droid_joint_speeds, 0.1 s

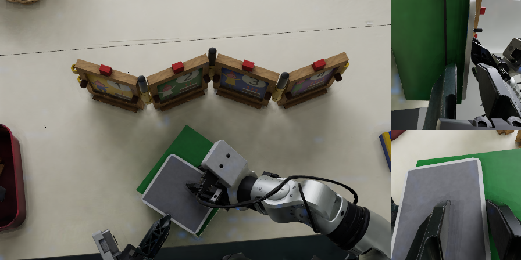R joints -40 -49 39 -27 78 51 -10, 251 1 86, 36 71 -60, 80 -57 -20, 34. L joints 32 13 -2 -27 -91 34 -16, 182 57 74, 81 -58 -3, 2 -2 100, 20. Camera 85 14 946, 28 -2 -96, -6 -100 0

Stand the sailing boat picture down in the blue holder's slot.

[0.04, 0.05, 0.02, -0.11, 0.06, 0.02, -0.18, 0.57, 0.00, 0.00, 0.00, 0.00, 0.00, 0.00, 0.00, 0.76]
